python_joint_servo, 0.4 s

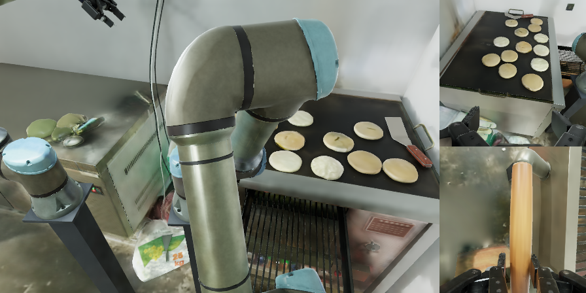R joints -74 -62 118 -129 -81 -62, -370 -518 83, 34 -8 -94, 91 -21 35, 32. L joints 78 -92 88 -94 -133 -99, 478 76 582, -6 -69 -72, -100 9 0, 87. Camera -530 -344 849, 76 5 -65, 4 -100 -2
right.servo_j([-1.299, -1.079, 2.054, -2.249, -1.406, -1.084])
right.gripper.move(0.032)
left.servo_j([1.359, -1.607, 1.544, -1.643, -2.330, -1.736])
left.gripper.move(0.087)

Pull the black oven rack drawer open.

right.servo_j([-1.307, -1.069, 2.037, -2.240, -1.408, -1.091])
right.gripper.move(0.033)
